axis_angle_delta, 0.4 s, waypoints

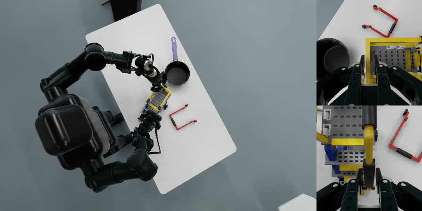R 354 -92 167, 35 20 -91, 48 -88 0, 24. L 491 34 227, 24 -44 -87, -88 -48 0, 21. Camera 320 -207 1512, 7 13 -99, 88 -47 0

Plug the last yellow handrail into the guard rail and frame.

right position: -0.8 -1.9 4.6; rotation: 0.34 -0.59 -0.73 2.4; gripper: 2.4
left position: -1.4 3.5 3.0; rotation: 0.12 -0.15 0.98 2.5; gripper: 2.6
